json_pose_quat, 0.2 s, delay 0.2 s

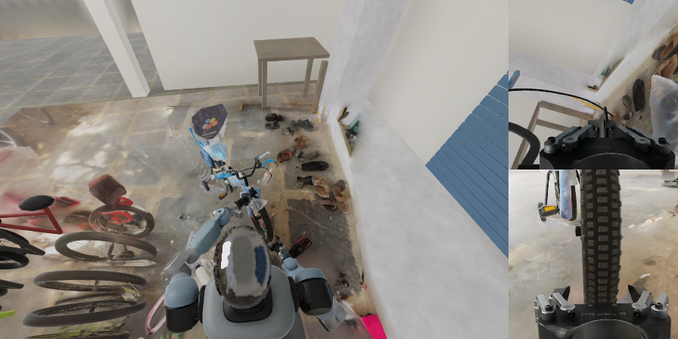R 479 -161 230, 83 28 -48, 31 -95 -1, 80. L 678 -76 541, 67 -72 -17, -35 -10 -93, 8. Camera -130 -27 1670, 67 -4 -74, -9 -100 -3
{"right": {"position": [0.479, -0.161, 0.230], "rotation": [0.087, -0.849, -0.131, -0.504], "gripper": 0.080}, "left": {"position": [0.678, -0.076, 0.541], "rotation": [0.135, -0.392, 0.658, -0.629], "gripper": 0.008}}

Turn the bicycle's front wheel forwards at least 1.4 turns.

{"right": {"position": [0.485, -0.160, 0.284], "rotation": [0.093, -0.838, -0.130, -0.522]}, "left": {"position": [0.682, -0.083, 0.565], "rotation": [0.136, -0.382, 0.647, -0.646], "gripper": 0.000}}
